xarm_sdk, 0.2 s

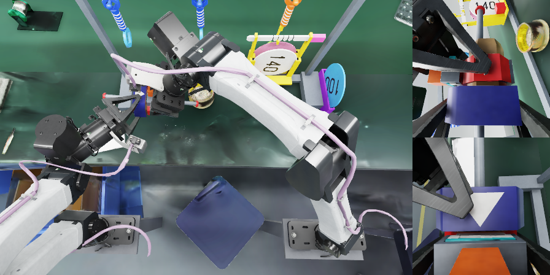R 318 143 187, -2 62 -79, 100 0 -3, 65. L 301 186 191, 71 -69 -14, -2 18 -98, 60. Camera 55 3 715, 30 2 -95, 2 -100 -2
right.set_servo_cartesian([317.6, 142.9, 187.1, -178.1, -38.2, 88.9])
right.set_gripper_position(617)
left.set_servo_cartesian([301.3, 185.7, 190.7, -97.8, 6.5, -134.8])
left.set_gripper_position(569)

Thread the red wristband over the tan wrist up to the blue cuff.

right.set_servo_cartesian([317.5, 150.2, 188.1, -178.7, -38.5, 89.4])
right.set_gripper_position(604)
left.set_servo_cartesian([301.4, 185.8, 190.6, -97.8, 6.5, -134.8])
left.set_gripper_position(187)
